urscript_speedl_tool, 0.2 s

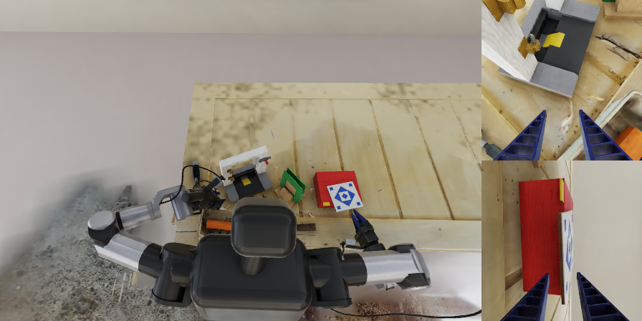R 489 1192 426, -31 15 94, -3 -99 15, 35. L -108 1159 500, 50 75 43, 65 0 -76, 40. Camera 1269, -1 86 51, 100 2 0

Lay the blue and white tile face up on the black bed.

speedl(in_tool([0.000, 0.004, 0.007, 0.01, -0.01, 0.01]), a=5) # right
rq_move(171) # right
speedl(in_tool([0.000, 0.000, 0.000, 0.00, 0.00, 0.00]), a=5) # left
rq_move(156) # left
